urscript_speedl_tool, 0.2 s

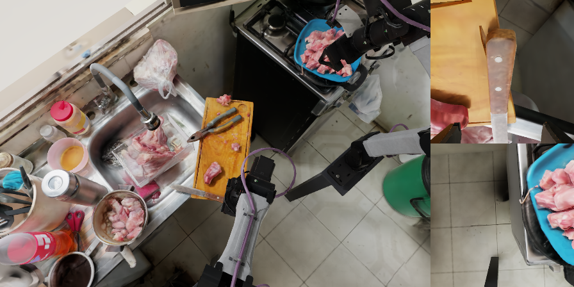R 320 635 472, -28 89 35, 77 -1 64, 90. L 27 842 95, -33 94 8, -25 -1 -97, 44. Camera 1064, -1 95 31, 100 1 0

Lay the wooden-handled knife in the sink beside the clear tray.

speedl(in_tool([0.000, 0.000, 0.000, 0.00, 0.00, 0.00]), a=5) # right
rq_move(0) # right
speedl(in_tool([0.052, -0.015, 0.106, 0.09, 0.00, 0.05]), a=5) # left
rq_move(131) # left
